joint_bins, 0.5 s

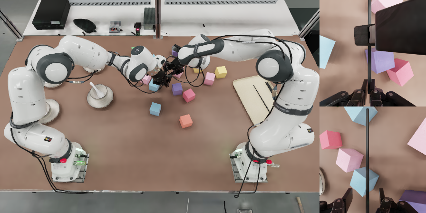R joints 6 30 33 -114 29 155 7, 502 -58 135, -3 55 -84, 1 -84 -55, 48. L joints -18 35 -35 -111 4 162 -49, 418 -55 127, 0 -46 -89, 1 -89 46, 5. Camera -242 -7 1119, 45 0 -89, 0 -100 0

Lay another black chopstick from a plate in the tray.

125 130 131 129 124 127 132 145 128 128 128 128 128 128 128 0
